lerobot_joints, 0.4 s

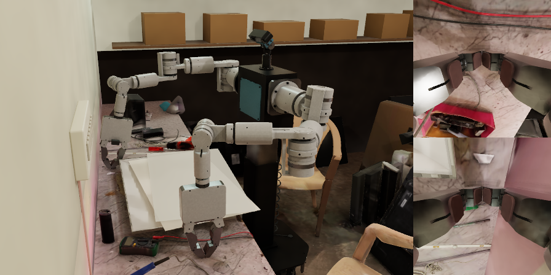R joints -1 82 2 -25 83 78 -70, 745 -327 10, 23 -2 -97, 97 -9 23, 15. L joints -6 43 8 -76 -95 88 68, 553 562 4, -1 0 -100, -99 14 1, 15. Torso joints 169. Base. Camera 975 1635 876, -35 -87 -34, -93 37 0
{"right_j1.pos": -1.0, "right_j2.pos": 81.6, "right_j3.pos": 2.0, "right_j4.pos": -24.9, "right_j5.pos": 83.0, "right_j6.pos": 78.0, "right_j7.pos": -69.7, "right_grip.pos": 15, "left_j1.pos": -5.9, "left_j2.pos": 43.2, "left_j3.pos": 8.0, "left_j4.pos": -75.7, "left_j5.pos": -95.1, "left_j6.pos": 88.0, "left_j7.pos": 67.6, "left_grip.pos": 15, "t1.pos": 169.2, "forward.pos": 0.0, "left.pos": 0.0, "turn_left.pos": 0.0}

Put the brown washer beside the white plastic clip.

{"right_j1.pos": -1.0, "right_j2.pos": 82.4, "right_j3.pos": 2.3, "right_j4.pos": -23.0, "right_j5.pos": 82.8, "right_j6.pos": 78.0, "right_j7.pos": -70.7, "right_grip.pos": 15, "left_j1.pos": -5.9, "left_j2.pos": 43.2, "left_j3.pos": 8.0, "left_j4.pos": -75.7, "left_j5.pos": -95.1, "left_j6.pos": 88.0, "left_j7.pos": 67.6, "left_grip.pos": 15, "t1.pos": 169.2, "forward.pos": 0.0, "left.pos": 0.0, "turn_left.pos": 0.0}
